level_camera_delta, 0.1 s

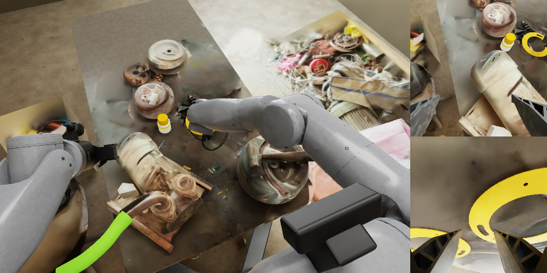R 39 846 618, 17 82 54, -95 0 31, 36. L -276 593 330, -4 83 55, 99 -3 12, 83. Camera 867, 0 84 55, 100 1 0

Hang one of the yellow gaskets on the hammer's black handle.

R500506500500500500499
